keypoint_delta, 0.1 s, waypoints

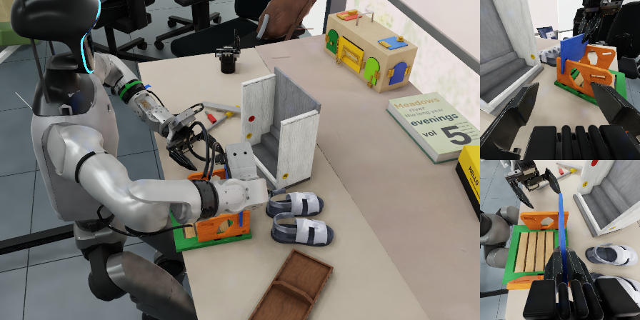R -6 667 655, -18 67 72, 97 2 23, 6. L -76 702 790, 73 16 -67, -68 -1 -74, 79. Camera 767, 0 67 75, 100 0 0

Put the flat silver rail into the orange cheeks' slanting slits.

R499506500508501501496500498 L500499500497501497503501503
